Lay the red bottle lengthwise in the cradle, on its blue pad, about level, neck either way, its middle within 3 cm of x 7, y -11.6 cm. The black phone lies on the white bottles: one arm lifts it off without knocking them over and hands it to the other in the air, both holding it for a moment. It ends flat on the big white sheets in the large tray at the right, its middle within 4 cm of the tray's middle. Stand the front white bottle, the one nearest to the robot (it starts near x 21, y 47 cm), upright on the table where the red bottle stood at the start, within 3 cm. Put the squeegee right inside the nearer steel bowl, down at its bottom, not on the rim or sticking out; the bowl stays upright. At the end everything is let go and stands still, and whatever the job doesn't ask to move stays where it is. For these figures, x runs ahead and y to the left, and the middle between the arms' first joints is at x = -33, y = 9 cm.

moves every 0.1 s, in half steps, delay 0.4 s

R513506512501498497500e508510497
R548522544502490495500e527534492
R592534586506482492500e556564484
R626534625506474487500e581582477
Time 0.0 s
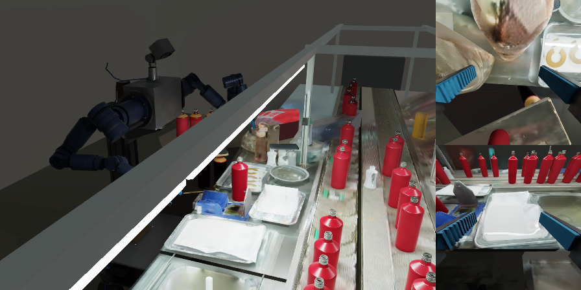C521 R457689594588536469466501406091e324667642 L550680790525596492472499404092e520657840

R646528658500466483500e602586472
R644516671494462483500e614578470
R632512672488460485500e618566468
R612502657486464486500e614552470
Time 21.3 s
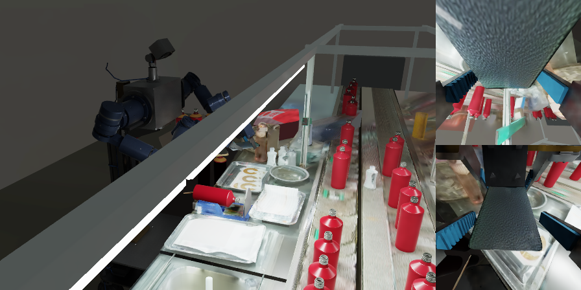C521 R524676714577553535541500409092e453656621 L543680723542589520458500591077e509649765

R500500500500500500484
R500500500500500500484
hold
hold
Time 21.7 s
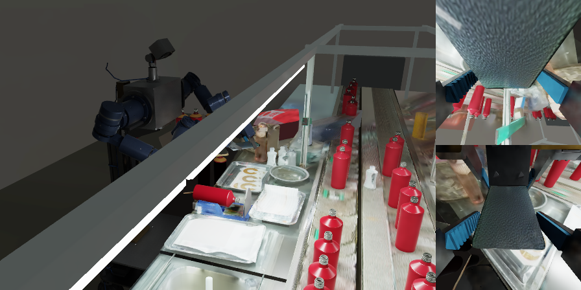C521 R524676714577553535541500409079e453656621 L544680723542588519458500591077e509649765

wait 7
L500500500500498500515
L500500500500498500515
L500500500500500500507
hold
hold
hold
L503488501
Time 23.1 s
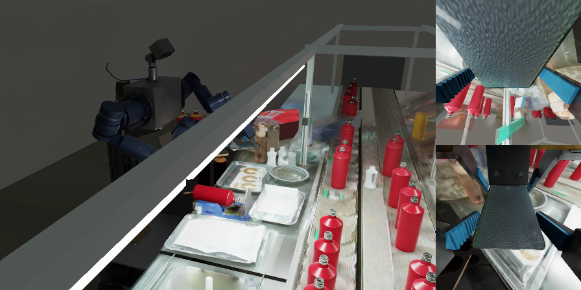C521 R524676714577553535541500409079e453656621 L544680723542588520458500591092e509648765

L503478501
L505474502
L507474502
L508474504500500500495
L508474504500500500495e519470506
L510474505500500500495e520468510
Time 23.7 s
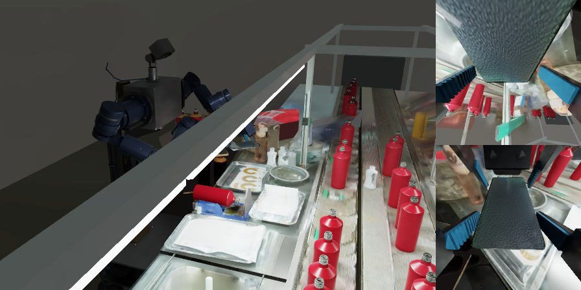C521 R524676714577553535541500409079e453656621 L545677724543588520458500591092e509647765

L513474506
L510476505500500500495
L508476504
L505486502
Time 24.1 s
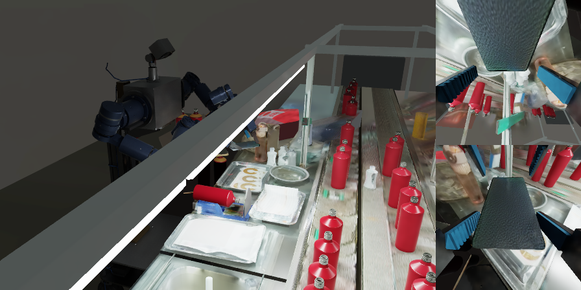C521 R524676714577553535541500409079e453656621 L546671724542588520458500591086e511642764

L503494501
hold
hold
hold
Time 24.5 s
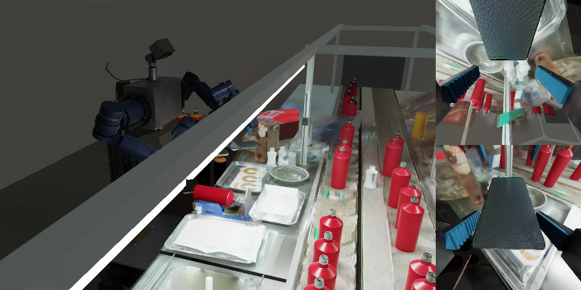C521 R524676714577553535541500409079e453656621 L548666725542588520458500591081e513638765

R503498490503502501490e495508493
R512492457508510499490e481530481
R523490409516524498490e459558468
R526496355519538500490e434582458
R521512297519550500490e408596452
R504534244515562501490e382598449
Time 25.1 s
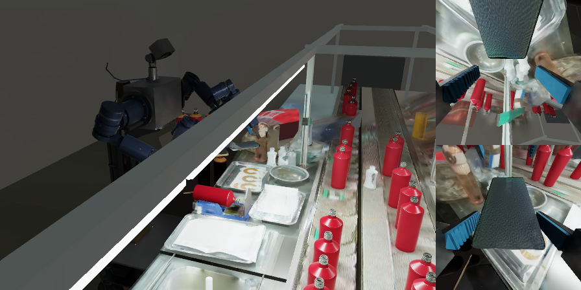C521 R525676712578552535540502408079e451658620 L548666725542588520458500591081e513637765

R471556206508570506490e365590455
R427570184501574508490e349578459
R385570184493574509490e344560462
R357560215487570511490e354538467
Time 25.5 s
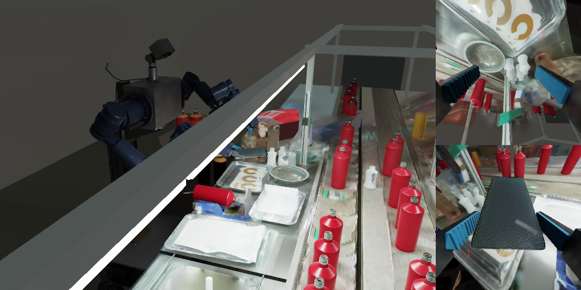C521 R529676676586548516510514402079e436674612 L548666725542588520458500591081e513637765

R352542264485558512490e374520475
R372522327486544509490e403508484
R418510402489526506490e443502491
R468502465497510503490e480500497
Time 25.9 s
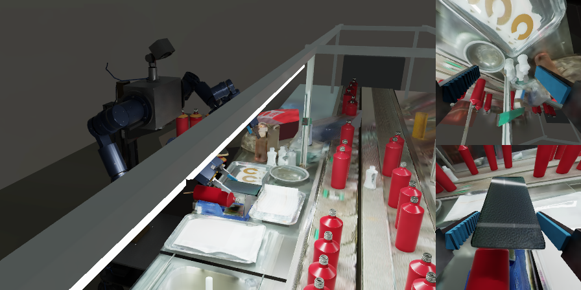C521 R512689611579552468456512411079e406689603 L548666725542588520458500591081e513637765

R494500494
hold
hold
hold
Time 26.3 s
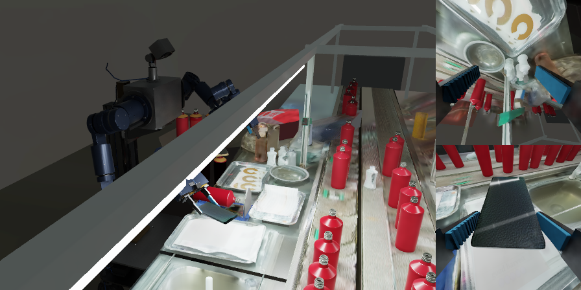C521 R490694580564552444433502425079e388691599 L548666725542588520458500591081e513637765

R502510499500494500490
R502522499500488500490
R497528499499488503490
R497526499501488502490
R500526500501488502490
R500526500501488502490
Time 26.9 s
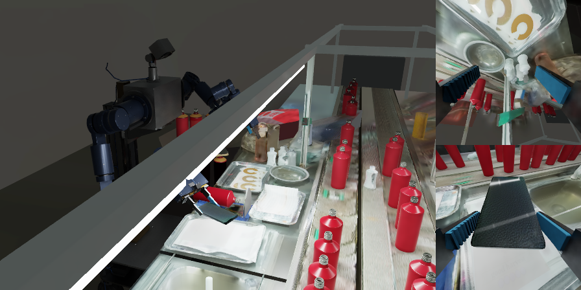C521 R490695580566553446436502424079e386691598 L548666725542588520458500591081e513637765

R500526500501488502490
R499526498501490502490
R499526498501488502490
R500526500501488502490
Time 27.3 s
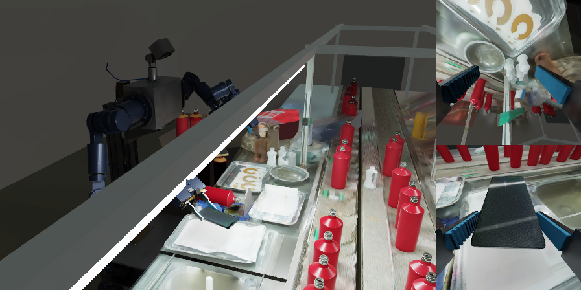C521 R490700580570553453443502418079e378689594 L548666725542588520458500591081e513637765

R500526500501488502490
R500526500501488502490
R498526501501492502490
R498526501501492502490
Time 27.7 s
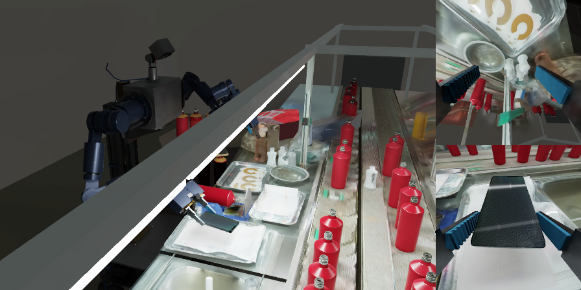C521 R491705580573555459450502413079e372686591 L548666725542588520458500591081e513637765

R500524500501494502490
R499526498
R500526500500498500490
R500526500
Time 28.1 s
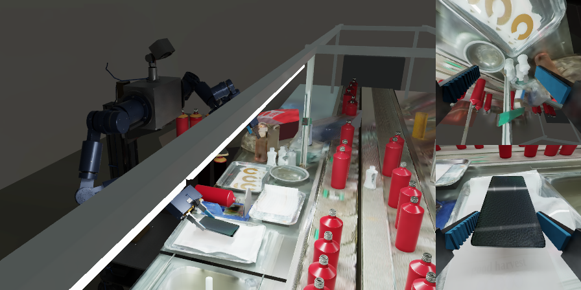C521 R491711580576556465457502410079e367684588 L548666725542588520458500591081e513637765

R500522500
R500518500
R500512500
R500506500
